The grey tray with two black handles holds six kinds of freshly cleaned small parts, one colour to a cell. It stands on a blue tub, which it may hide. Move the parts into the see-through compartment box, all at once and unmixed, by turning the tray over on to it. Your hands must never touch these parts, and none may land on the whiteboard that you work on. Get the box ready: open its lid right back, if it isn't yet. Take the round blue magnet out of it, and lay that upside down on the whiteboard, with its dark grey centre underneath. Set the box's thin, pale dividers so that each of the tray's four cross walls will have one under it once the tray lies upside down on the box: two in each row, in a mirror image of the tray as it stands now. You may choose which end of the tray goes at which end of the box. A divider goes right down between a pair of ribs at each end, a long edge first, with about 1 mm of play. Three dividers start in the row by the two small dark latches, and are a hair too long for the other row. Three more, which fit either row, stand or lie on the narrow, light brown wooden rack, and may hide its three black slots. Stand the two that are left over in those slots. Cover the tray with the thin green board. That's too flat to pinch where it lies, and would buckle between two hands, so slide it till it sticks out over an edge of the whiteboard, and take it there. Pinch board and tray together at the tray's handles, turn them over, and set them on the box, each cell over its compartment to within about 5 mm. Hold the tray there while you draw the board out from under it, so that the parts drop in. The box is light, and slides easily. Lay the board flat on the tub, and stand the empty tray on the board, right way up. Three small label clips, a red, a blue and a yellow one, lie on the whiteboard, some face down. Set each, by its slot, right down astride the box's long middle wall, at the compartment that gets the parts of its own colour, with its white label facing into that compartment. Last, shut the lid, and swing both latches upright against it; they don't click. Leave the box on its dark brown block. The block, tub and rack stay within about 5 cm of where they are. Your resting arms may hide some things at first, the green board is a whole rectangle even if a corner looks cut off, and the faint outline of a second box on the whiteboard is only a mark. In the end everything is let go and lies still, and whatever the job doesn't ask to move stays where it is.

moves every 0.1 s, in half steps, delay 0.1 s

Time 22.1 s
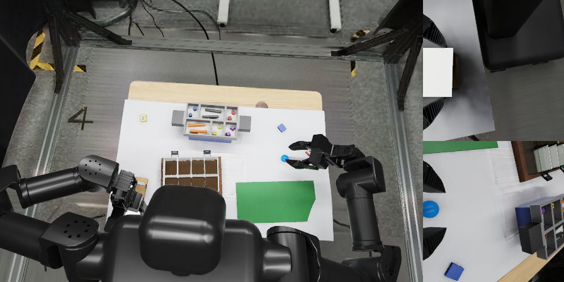C572 R574799336432570524531498595045e605745235 L435812285495598482403500526060e364723277

R438408466529498512495 L503432505
R438408466526500509495 L504416507502498498490
R430410469521500504492 L541416522488484490490
R427414472516502499494 L579422535472472485490
R418418476511500492493 L595428544466468484490
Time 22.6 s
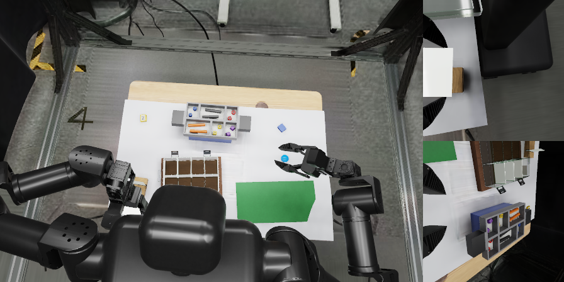C572 R559776328427558537532481593040e602745221 L441794285501596473402506518060e364719278

R412422479505500487495 L595428546464466485490
R405428483498496480493 L595428546463466487490
R401430483493492475495 L597428544461468488490
R396432482494482469493 L598428541457470490490
R396436482495474464495 L596430542456470493490
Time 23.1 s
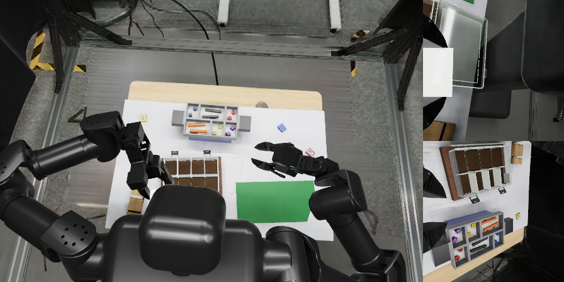C572 R536758324436569534527479594031e608738230 L466774294525578443403518483060e375724294

R406436480503462463500 L596428542456472493490
R405432474506452458500e481408726 L596426542454474493490
R413430463516436456500e475398687 L599426543452476495490
R415428454528424456500e474390652 L601428543450478496490
R436436454533424463500e483400599 L589434537456482497490
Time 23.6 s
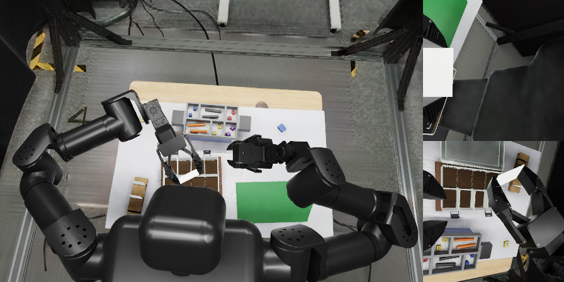C572 R516745319445581518493474596028e613723266 L491755302544545422411508454060e389728306

R455448458535432470500e492426553 L576444532463486497490
R479474478522462485500 L554460524473490499490
R487488488511480496500 L537474519484492499490
R493494495506490499500 L517486513494496499490
L507494507
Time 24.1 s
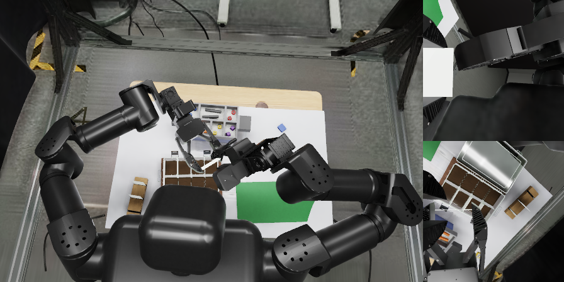C572 R508736312453587515452460578028e611710278 L505745308552523418416495446060e401731312

L503496504
L500498502
L500498502
L501498504
L501498504
L502498502
L502496502
L500496502
L500498502
L502498502
L503498504
R492514502 L503498504
R484526503 L502498502
R478534500 L500496502
R478536500 L500496502
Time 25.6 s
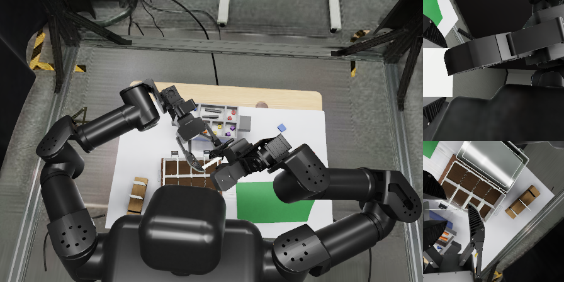C572 R506739313453587516451460578028e610711279 L506744308552523418416495446060e401731312

R485522499498500500473 L502498502
R495508495498500500473 L502498502
R497500496500500500481 L500498502
L501498504
L502498502
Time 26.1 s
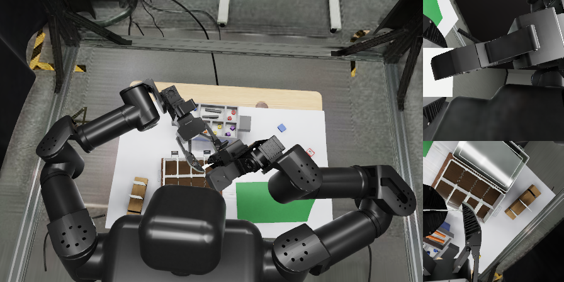C572 R504742313453587515452460578000e608713281 L506744308552523418416495446060e401731312

L502498502
L501498504
L501498504
L503498504
L503498504500498500519
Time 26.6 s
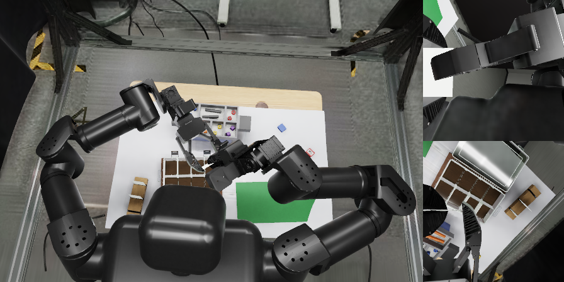C572 R504742313453587515452460578000e608713281 L506744308552523418416495446060e401731312

L503498504500498500519
L503498504500498498515
L500498502500500498507
hold
L501498504
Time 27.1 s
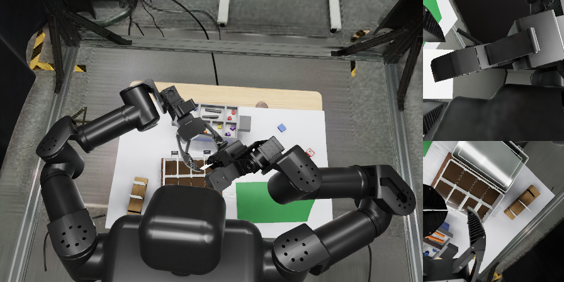C572 R503742312453587515451460578000e608713281 L506744308552523418416495446078e401731312

L503498504
L502498502
L486492523500498500500
L470488545
R493538524494480491500 L445512540496478509491
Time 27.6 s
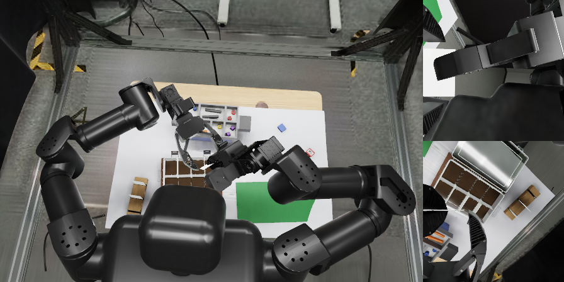C572 R503742312453587515451460578000e607713282 L504744310552522417416495446078e399731310

R485576546489460484500 L424540519491462516491
R477600539489452478500 L405558503488458519482
R468602521497450476500 L405560495487460517486
R461598490503448477500 L401560494489464515480
R461596469510450478500 L399558496492470512485
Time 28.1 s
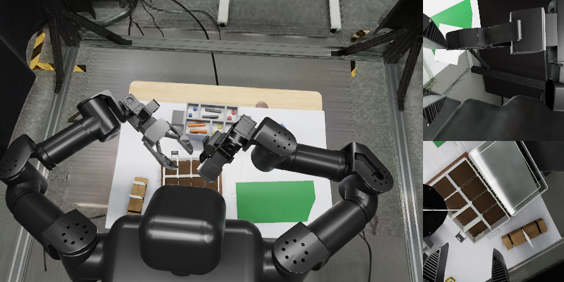C572 R497762318466594496420473553000e599718292 L482755315573525436439479423060e377727295

R478596460507448474500 L399558496495476507478
R496598460502446471500 L400558498496482503484
R516586478498452472500 L402566500499486494476
R526576489493460475500 L402570500504486489482
R522552500494474483500 L407582496507482484487
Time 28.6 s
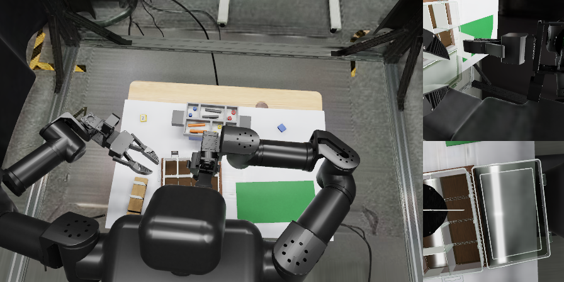C572 R495785310492599489401493509000e586723301 L457769314583523449453478414030e365724278

R517534503496484489500e481482518 L412586498509480482494
R509516502499492494500e491474514 L421596492508474480500
R503504504 L429600492510468478500
L438596488506470480500
L449588488505472485500e539584472
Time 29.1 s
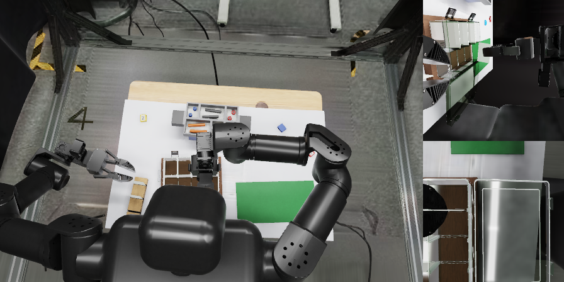C572 R499791310501599486400501498000e582720305 L437790313595509470471495405021e367734271

L466562493506478491500e534566477
Re499478506 L476542495503484493500
Re499478506 L488518500502492498500
L498508500
L499500504
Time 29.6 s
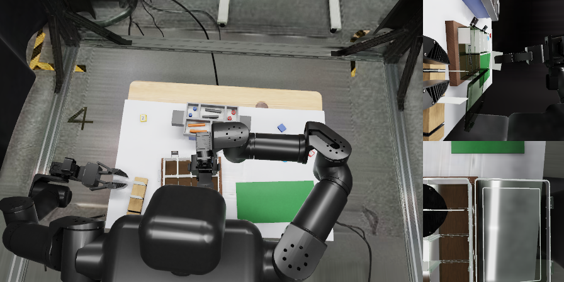C572 R498791310501599486400501499000e582718306 L430801311599503483483500401021e373746267

L499500504
L499500504
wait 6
R502506502 L516504499
R502512502500498502500 L528506496
R504510501 L525504495
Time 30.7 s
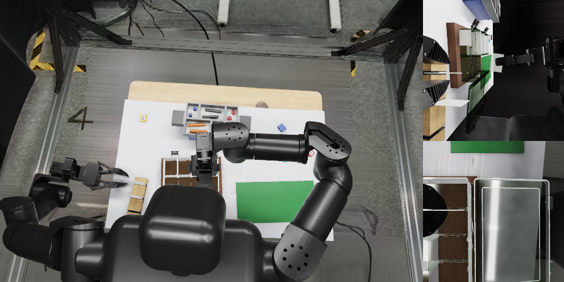C572 R498792310501599487400500498000e582718306 L432802312599504484484500401021e373746267

R504508499 L520504496
R504506499 L520504496
R504504497e499490504 L522502496
Re499486504 L518502496
R502500502 L516500497
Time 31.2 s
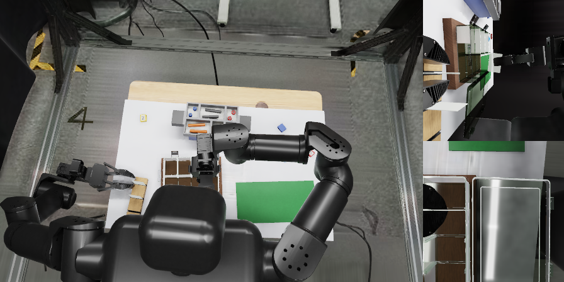C572 R498793310500599486400500497000e582717306 L437803311599504484484500401021e374747267

R502502500 L516500497
R500502498498500498500 L516500497
L510500498
R502502500498500498500 L504500497500502500479
R504502499496500499500 L502500500500502500479
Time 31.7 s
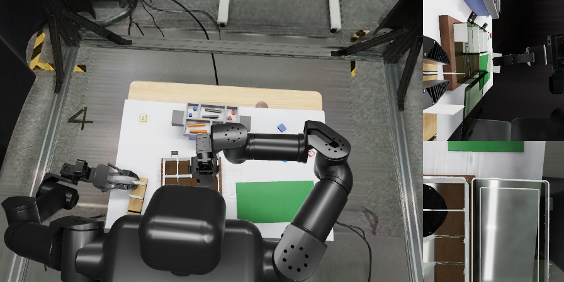C572 R498793309501599485400500497000e582717306 L440803310599503484484500401017e374747267

L502500500500500500487
hold
hold
hold
hold
hold
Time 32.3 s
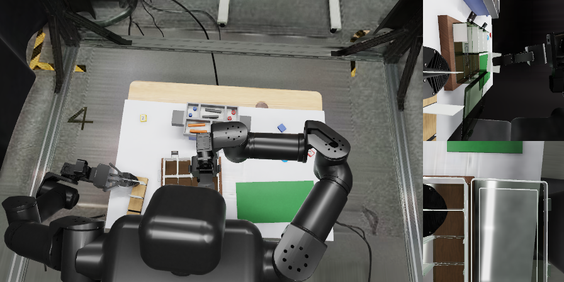C572 R499793309501599484400500497000e581717306 L440803310599503484484500401000e373747268

hold
R500502500496500501500 L500490498
R500502500492500502500 L500478498
R498502502492502500500 L500470498
R497502505492502500500 L502470500
R498502502 L500480500
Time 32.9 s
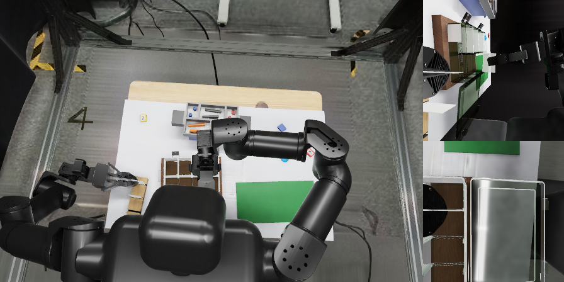C572 R499794309501598479400501498000e581717307 L440799310599503484484500401000e371743267

R498502502496500501500 L500484500
L500484502
L500482502
R498502502498500500500 L500484502
L500484500
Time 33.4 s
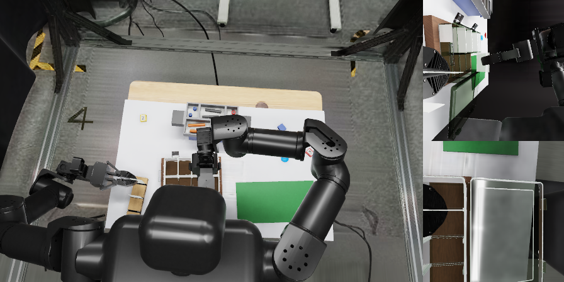C572 R499794309501597476400500497000e580717307 L440795310599503484484500401000e368740266

Re497490505 L500484500
R500502502498502500500e497490505 L500488502
R500504502 L500494502
hold
hold
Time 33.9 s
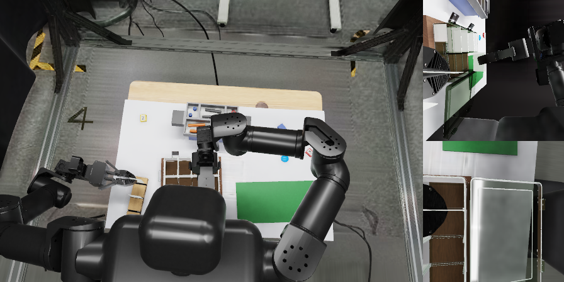C572 R499794309501597474400500498000e579716307 L440792310599503484484500401000e367737266

hold
R500514502
R500526502
R500536502
R503542504500502498500
R505540503
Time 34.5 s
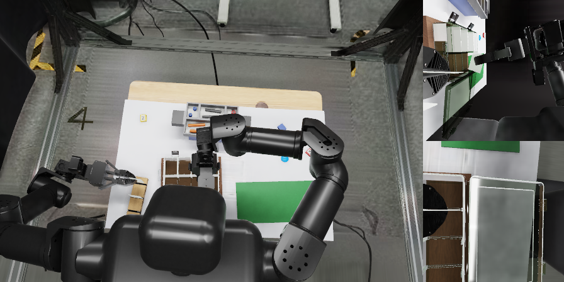C572 R498797310500596474400500497001e578718308 L440792310599503484484500401000e367737266

R504544501498502498500
R504536499498502498514 L541482492513520522500
R500500500500500500514 L500500500500500500500
R500500500500500500511 L500500500500500500500
R494496509503500504505 L509538472495508517500
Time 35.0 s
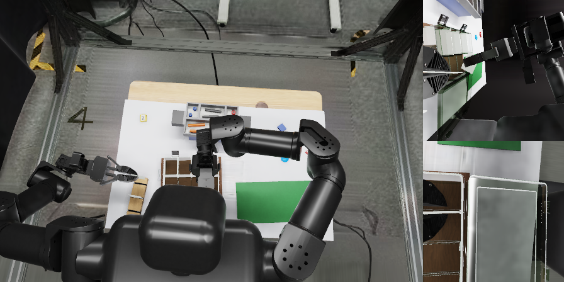C572 R499801310501596473400500497011e577720308 L442791310598507480480502402000e366735267

R500506502 L508494500503504504500
hold
hold
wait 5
R500498500516500501500
R500494500531498500500
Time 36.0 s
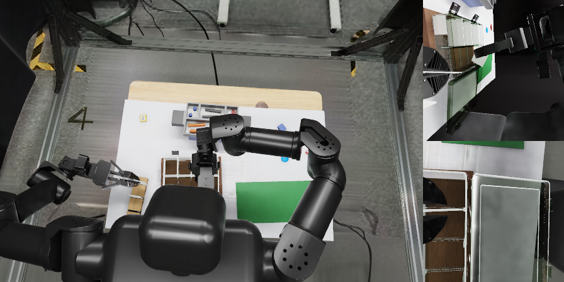C572 R498801311500597476400500498014e578719307 L443793308597512478478500402000e365734267

R498488492533496501500
R499488494535498501500
R501490494535498501500
R500490492533496501500
R502490491533498501500
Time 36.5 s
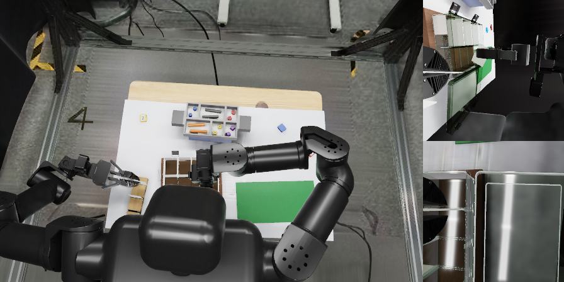C572 R498799312499600509400500496014e583718305 L443793308597512478478500402000e365734267

R502492491533498500500
R502496487516498499487
R500500488502498500487
R500500500500500500492
hold
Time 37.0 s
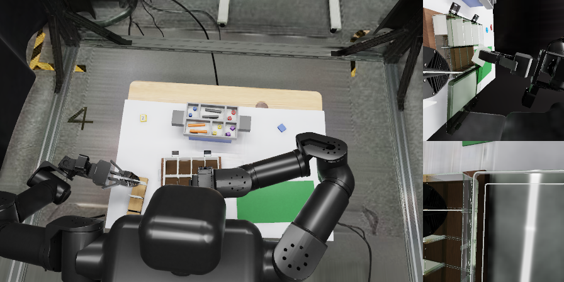C572 R498798311499597526400500495001e584720304 L443793308597512478478500402000e365734267

hold
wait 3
R500492500492502500500
R500484502482502500500
R500480508478502500500
R499480515476504501500
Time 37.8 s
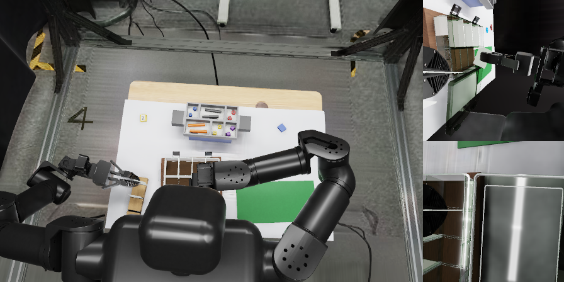C572 R499796309500599515400501495001e584718304 L443793308597512478478500402000e365734267

R499482515475504499500
R499482515475504499500
R496482511476502501500
R497482513474504501500
R496490511486502501500
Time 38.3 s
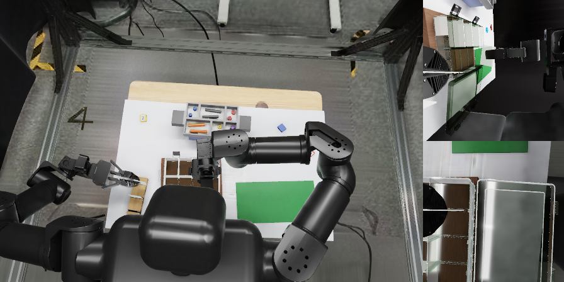C572 R499792310500599490400500497001e583715306 L443793308597512478478500402000e365734267

R498496513
hold
hold
hold
R502502498500504498500
R503508495500508498500
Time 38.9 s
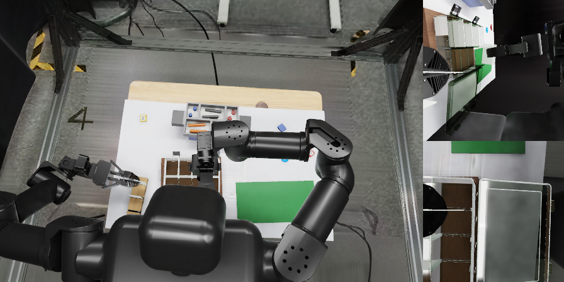C572 R499792311500599486400500499001e582715306 L443793308597512478478500402000e365734267

R502510489
R502510489
R500508492498500500500
R500506492
R500506492496500501500
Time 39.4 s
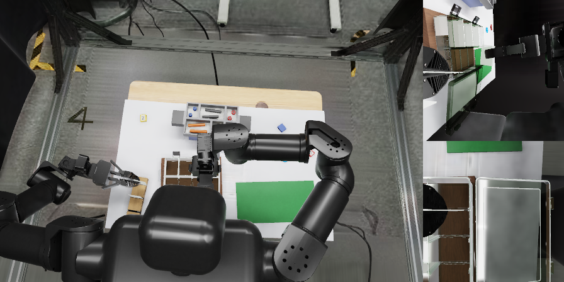C572 R499793310500599486400501501001e582716306 L443793308597512478478500402000e365734267

R501504494496500499500
R501504496494500499500
R501504496492500500500
R500504498494500499500
hold
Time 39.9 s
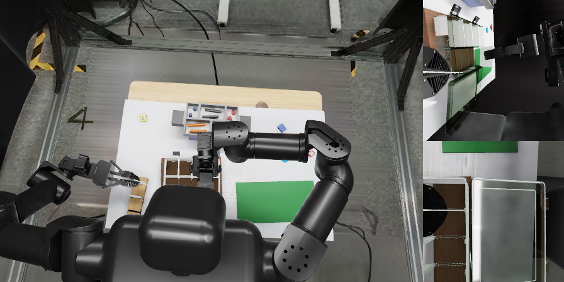C572 R499794309501598481400501501001e582716306 L443793308597512478478500402000e365734267

hold
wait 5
R502500500
R502502502500500502500
R502502500
R502502500
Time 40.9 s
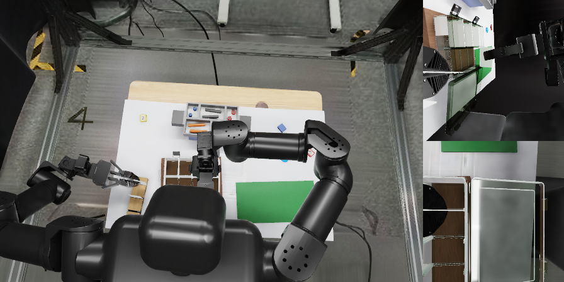C572 R499794309501598480400501501001e581716306 L443793308597512478478500402000e365734267

R502500498
R501500496
hold
hold
hold
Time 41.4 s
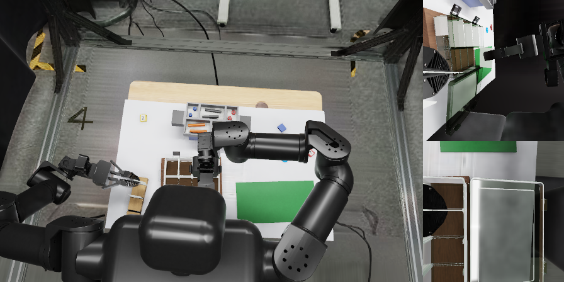C572 R499794308500598481400500501001e582717306 L443793308597512478478500402000e365734267

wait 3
R500502500498500500500
R500504502496500501500
R500506502494500501500
R498506502
R498508502496500499500
R498508500494500499500
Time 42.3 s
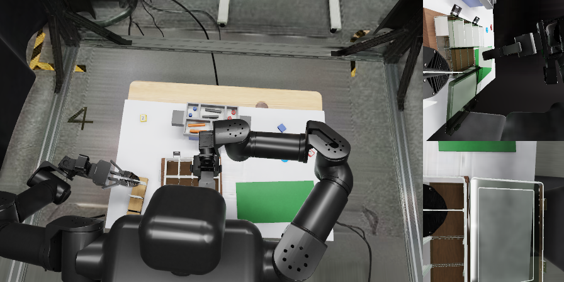C572 R499795308500597477400500501001e582717306 L443793308597512478478500402000e365734267

R500504502
hold
hold
hold
R498510500
R498522500498500500500
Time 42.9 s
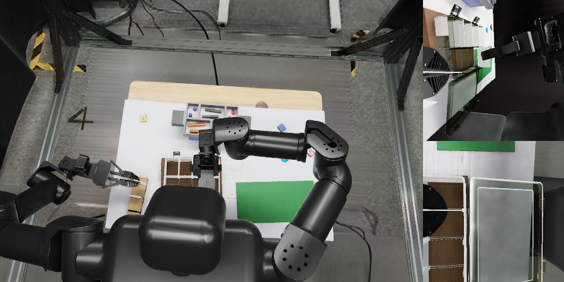C572 R499796308500597475400500501001e581718306 L443793308597512478478500402000e365734267

R500528500
R500526502496500501500
R500526500 L525478503516518519500
R500528500496500499500 L548458507532536538500
R500516500498500498514 L564434522541542541500
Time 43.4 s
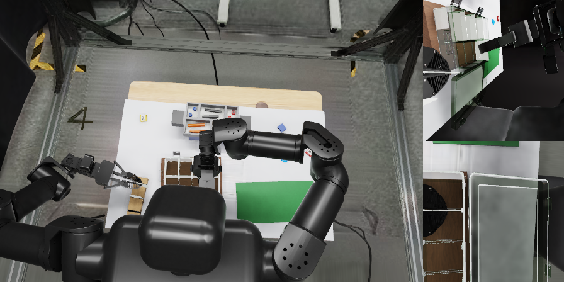C572 R499803308499596473400500501001e580720306 L446793307592523470468503405000e364731268

R498506500500500500514 L569434517541540543500
R498464500500500500512 L578440504544536544500
R500426500500500500505 L585444495546532548500
R529430512513500502507 L594458479545524550500
R558458517523500501506 L594472471543518549500
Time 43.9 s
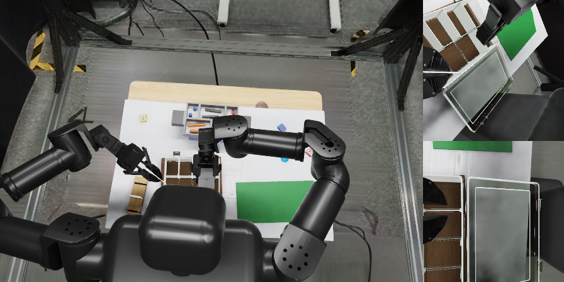C572 R500796308500596473400500501014e582718305 L464782308559572463437512423000e364721277

R542482508515500501500 L560480475528512529500
R559498508520498500510 L547496478530522527500
R597510517535498499509 L542520483537528541500
R619516515537500501514e601496396 L539520480538546535500
R615516511537498501511e593498383 L515526493537554529500e569494570
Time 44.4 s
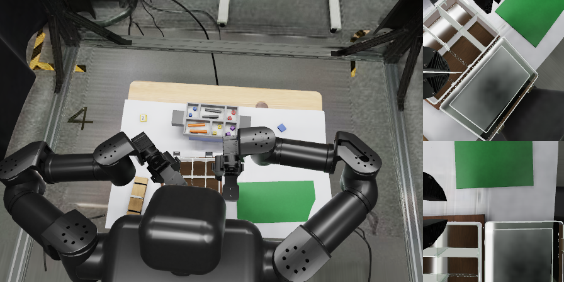C572 R520794313500600497400500501026e599712292 L478782304523596482419509441000e379727297

R613522512537498501514 L494532511538556525500
R612524510537498501510 L489532515537560521500
R616530507535500501507 L481528518532552516500
R614532507535500501500 L483524518527544513500
R601532506530500498500 L489516515520530508500e508468517
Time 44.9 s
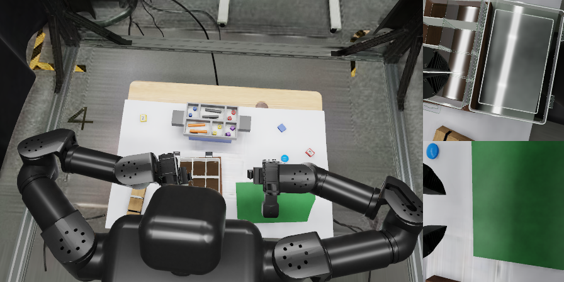C572 R550800319499594533400499498041e617709261 L476790307502600509401503490000e389724308

R586530501524500499500 L491510508513520505500e507468515
R559520500516500501500 L495502507509510502500
R544516497510502500500
R519508502
R507504496
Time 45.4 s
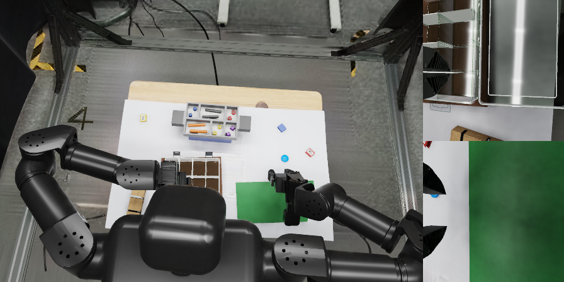C572 R567806320499587550400500498041e620705243 L475792308500599517400500502000e390720310

hold
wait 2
Re500500502
R498500502e501500504
R497498505500498498500e499502506
R493498506500496498500e500502508
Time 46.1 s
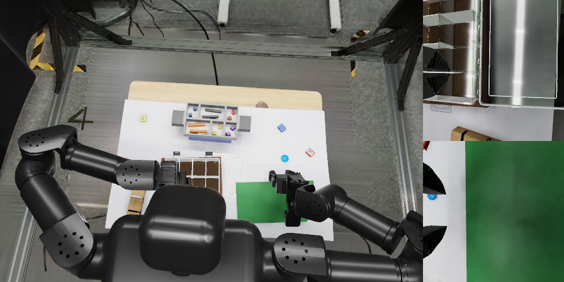C572 R567806320499587549400500498041e620705243 L475791308501598518400500502000e390720310

R489498506500494500500e500502510
R487498509502494500500e500504512
R485500507502492498500e499506515
R481500506500492498500e499508515
R477498509500492500500e499510515
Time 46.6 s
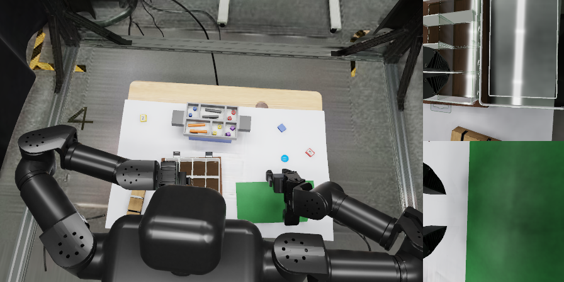C572 R564806321497587549400501492041e620706245 L475791308501598518400500502000e390720310

R477500509500492502500e498514511
R477500507500494502500e498518509
R475500507500494502500e497522507
R473502506500494502500e496526503
R476502505501496504500e496528499
